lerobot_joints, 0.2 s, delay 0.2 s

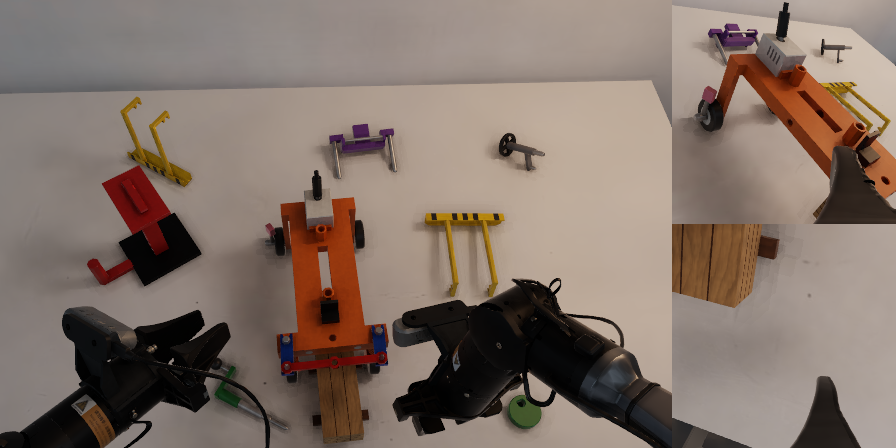R joints 37 86 -59 13 64 13, 199 -98 106, -10 17 -98, 27 -94 -19, 43. L joints -1 58 -22 77 -42 -80, 273 156 206, 72 -63 -29, -53 -76 37, 35. Camera 15 26 813, 54 -2 -84, -3 -100 0
{"right_j1.pos": 37.0, "right_j2.pos": 85.7, "right_j3.pos": -59.1, "right_j4.pos": 13.3, "right_j5.pos": 64.0, "right_j6.pos": 13.4, "right_grip.pos": 43, "left_j1.pos": -1.3, "left_j2.pos": 57.6, "left_j3.pos": -21.5, "left_j4.pos": 76.7, "left_j5.pos": -42.4, "left_j6.pos": -80.4, "left_grip.pos": 35}

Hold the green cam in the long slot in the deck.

{"right_j1.pos": 37.6, "right_j2.pos": 85.4, "right_j3.pos": -58.3, "right_j4.pos": 11.8, "right_j5.pos": 63.5, "right_j6.pos": 11.1, "right_grip.pos": 48, "left_j1.pos": -1.3, "left_j2.pos": 57.6, "left_j3.pos": -21.5, "left_j4.pos": 76.7, "left_j5.pos": -42.4, "left_j6.pos": -80.4, "left_grip.pos": 35}
